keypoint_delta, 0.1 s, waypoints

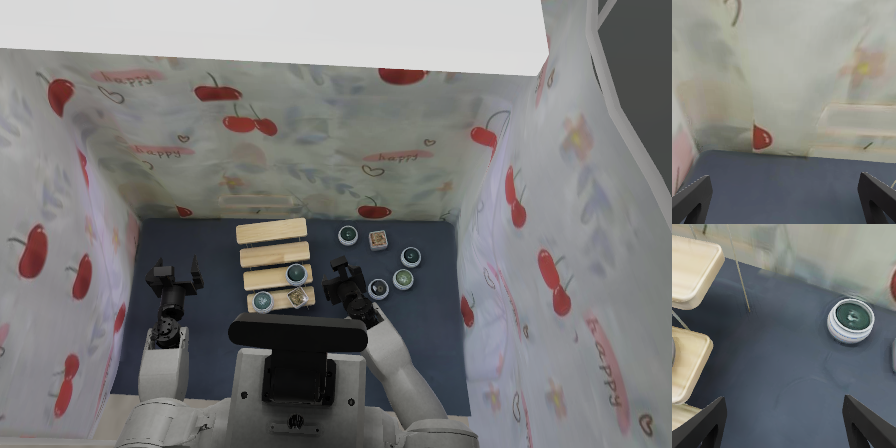R 17 1349 458, -29 60 74, 92 -2 38, 71. L -410 1238 454, -7 20 98, 100 -1 8, 89. Camera 1486, 1 91 41, 100 -1 0

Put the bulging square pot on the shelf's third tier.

R616510581527483540547486503 L500500500505500500496500500
